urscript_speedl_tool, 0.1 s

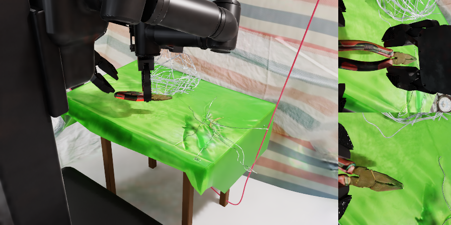R -78 675 1174, 0 100 -1, 12 -1 -99, 41. L -179 642 1179, 68 74 -1, -2 0 -100, 81. Camera 755, 0 54 84, 100 0 0

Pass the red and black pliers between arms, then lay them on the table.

speedl(in_tool([-0.001, 0.002, 0.004, 0.00, 0.00, 0.00]), a=5) # right
rq_move(255) # right
speedl(in_tool([-0.006, 0.005, 0.087, -0.12, 0.19, 0.05]), a=5) # left
rq_move(4) # left
